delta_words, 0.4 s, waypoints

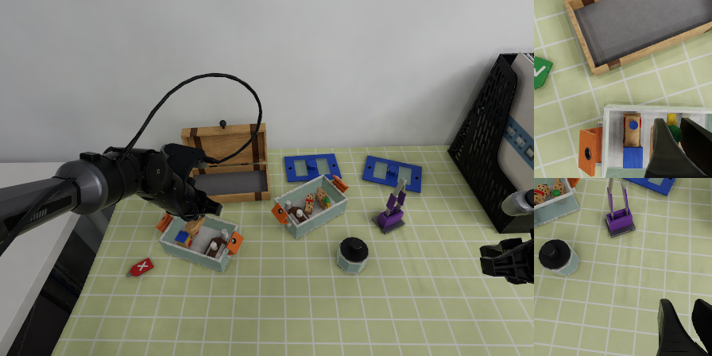R 321 403 212, -5 82 57, 100 0 9, 21. L -153 477 356, 13 92 37, 95 -1 -32, 14. Camera 567, -2 74 67, 100 3 0

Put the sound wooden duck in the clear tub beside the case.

R right 0 tipaway 0 open 1 L down 4 near 9 tipaway 0 close 5
